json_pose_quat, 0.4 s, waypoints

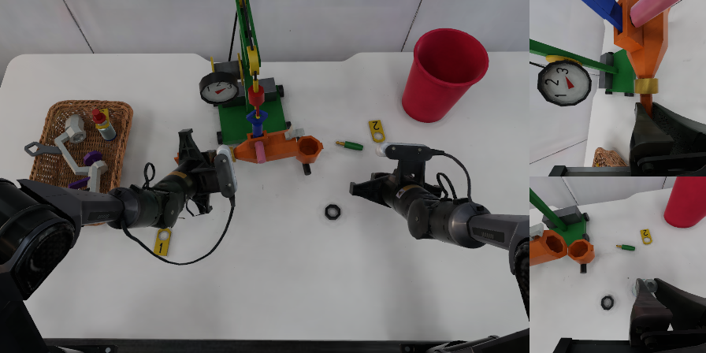R 338 -247 99, 64 10 -76, 0 -99 -13, 19. L 388 90 99, 72 -29 -63, -68 -17 -71, 16. Camera -8 -24 853, 43 1 -90, -1 -100 -2
{"right": {"position": [0.338, -0.247, 0.099], "rotation": [0.061, -0.937, 0.020, -0.342], "gripper": 0.019}, "left": {"position": [0.388, 0.090, 0.099], "rotation": [0.161, -0.650, 0.625, -0.402], "gripper": 0.016}}

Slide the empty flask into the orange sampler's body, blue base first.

{"right": {"position": [0.357, -0.225, 0.113], "rotation": [0.158, -0.933, 0.242, -0.215], "gripper": 0.000}, "left": {"position": [0.388, 0.091, 0.099], "gripper": 0.000}}
